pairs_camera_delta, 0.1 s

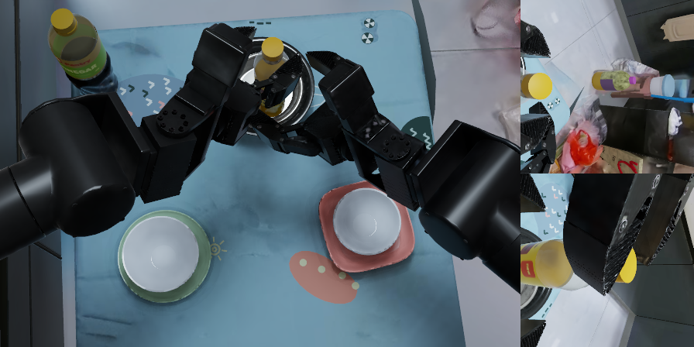R 18 -127 1046, -60 -51 62, 73 -66 18, 72. L 15 -153 958, 46 -55 69, 84 53 -13, 26. Camera 1158, 0 -25 -97

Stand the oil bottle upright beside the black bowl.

R: position x=-4 y=-2 z=+4 rotation rx=+0.0 ry=+0.1 rz=-0.1 grip=+1 | L: rotation rx=+0.0 ry=+0.0 rz=-0.1 grip=-26
